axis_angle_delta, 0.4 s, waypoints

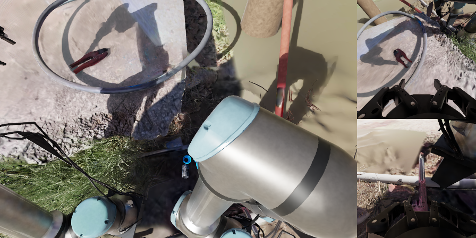R 180 -267 103, -39 -24 -89, -52 85 0, 50. L 471 681 561, 14 -32 -94, -99 -2 -14, 88. Camera 100 -105 1033, 39 18 -90, 20 -97 -11

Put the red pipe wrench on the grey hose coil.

right position: 11.7 -0.8 7.4; rotation: 0.30 -0.38 0.88 11.4; gripper: 1.0
